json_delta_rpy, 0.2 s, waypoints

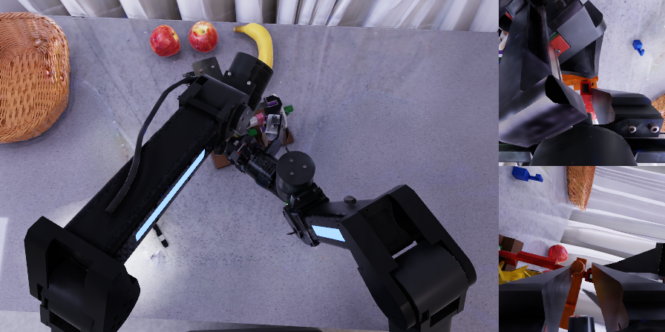R 438 44 144, 66 74 -13, -7 23 97, 21. L 471 47 162, 44 17 -88, -32 95 2, 24. Camera 156 -5 766, 34 -1 -94, -3 -100 0

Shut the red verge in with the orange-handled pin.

{"right": {"position": {"x": -0.8, "y": -0.3, "z": -0.7}, "grip": 0.24}, "left": {"position": {"x": 6.8, "y": 6.4, "z": 4.2}, "rotation": {"roll": 1.1, "pitch": -1.8, "yaw": 0.8}, "grip": 0.28}}
